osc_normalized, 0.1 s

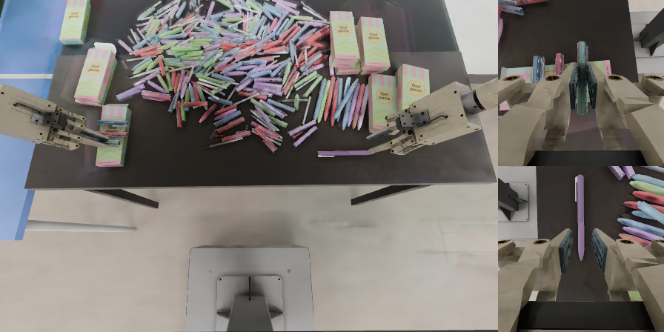R 510 -297 73, 0 37 -93, 100 0 0, 23. L 522 358 65, -2 -53 -85, -100 3 0, 10. Base. Head 0 74. Camera 305 1 592, 28 0 -96, -1 -100 0

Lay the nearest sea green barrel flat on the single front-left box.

[0.000, 0.000, 0.000, 0.000, 0.000, 0.000, 0.37, -0.001, -0.001, -0.038, 0.000, 0.000, 0.000, 1.00, 0.000, 0.000, 0.000, 0.000, 0.000]
